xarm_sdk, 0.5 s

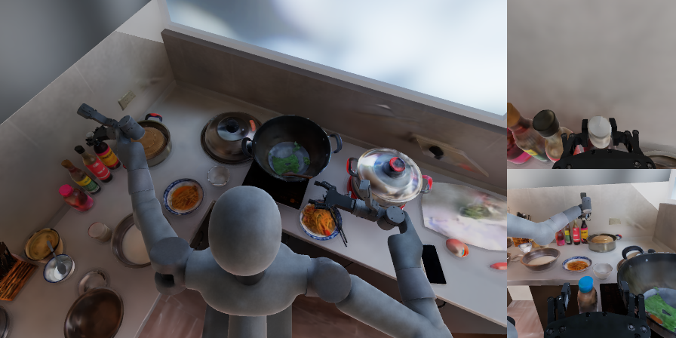R 294 -216 294, 30 95 0, 95 -30 0, 70. L 514 712 238, 11 90 -43, 99 -12 0, 30. Camera -130 -17 1145, 51 3 -86, 7 -100 1
right.set_servo_cartesian([294.4, -215.7, 293.7, 152.3, -89.8, 100.0])
right.set_gripper_position(841)
left.set_servo_cartesian([513.7, 711.9, 237.7, 179.5, -64.5, 83.7])
left.set_gripper_position(360)

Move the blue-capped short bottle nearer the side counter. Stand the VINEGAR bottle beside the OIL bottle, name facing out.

right.set_servo_cartesian([294.3, -215.7, 293.5, 186.1, -89.8, 66.2])
right.set_gripper_position(850)
left.set_servo_cartesian([514.5, 709.7, 227.3, 180.6, -65.2, 83.4])
left.set_gripper_position(586)
